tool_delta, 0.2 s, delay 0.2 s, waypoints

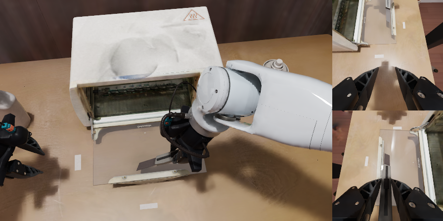R 23 659 276, -37 93 -7, -12 2 99, 23. L -286 632 247, 41 91 5, 11 0 -99, 43. Camera 745, 0 86 51, 100 0 0

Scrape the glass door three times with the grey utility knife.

R532501513499501501477 L500499500500500500501
